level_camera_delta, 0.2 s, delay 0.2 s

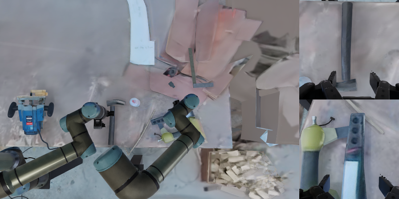R 169 1294 86, -12 98 -15, -30 11 95, 87. L -271 1234 86, 0 100 0, -100 0 1, 64. Camera 1397, 0 99 14, 100 0 0

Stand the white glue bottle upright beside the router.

R500500500500500500501 L540497523500500500499
